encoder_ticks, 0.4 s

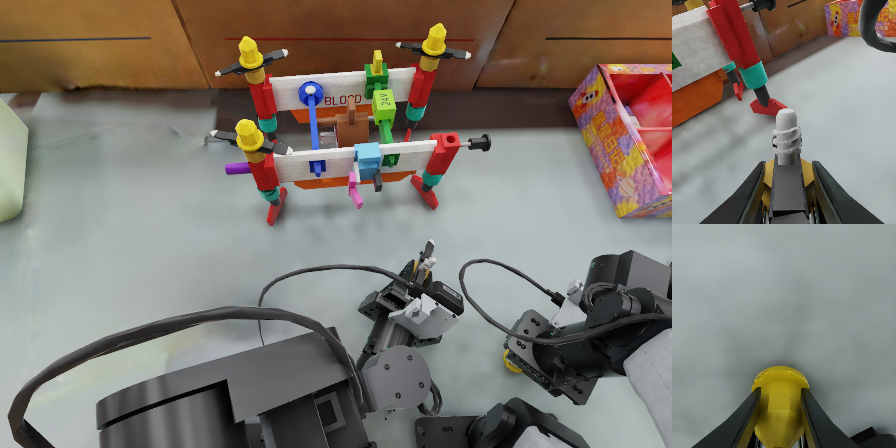R joints -33 61 26 -56 0 11, 104 -267 20, -1 1 -100, -69 -72 0, 24. L joints -71 114 22 80 -42 7, 225 -118 73, 87 -47 -16, -50 -82 -27, 28. Camera 80 6 553, 43 -1 -90, -3 -100 0
1672,2744,2346,1411,2046,2173,24,1235,3350,2300,2953,1565,2130,28

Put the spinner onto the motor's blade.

1687,2733,2462,1279,2026,2047,0,1235,3350,2300,2953,1565,2130,0
